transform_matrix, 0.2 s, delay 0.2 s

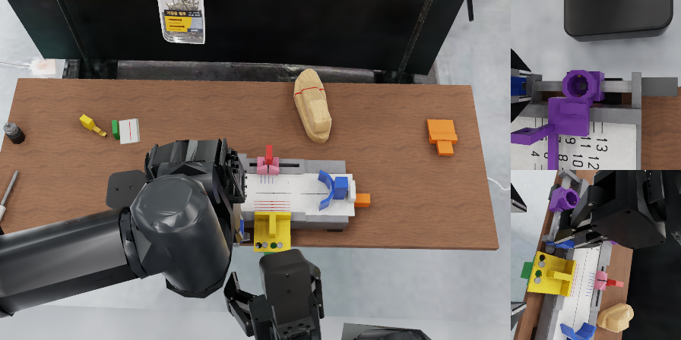R 341 -33 187, 76 24 -61, 29 -96 -1, 85. L 411 21 167, 1 -17 -99, 100 4 0, 19. Camera 144 -27 936, 42 2 -91, 5 -100 0
right matrix: 0.586 0.293 0.756 0.341 0.174 -0.956 0.236 -0.033 0.792 -0.007 -0.611 0.187; gripper: 0.085
left matrix: -0.037 0.999 0.006 0.411 0.985 0.038 -0.167 0.021 -0.168 0.000 -0.986 0.167; gripper: 0.019

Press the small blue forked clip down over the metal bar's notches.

left matrix: -0.038 0.999 0.006 0.410 0.985 0.039 -0.167 0.021 -0.167 -0.001 -0.986 0.160; gripper: 0.000
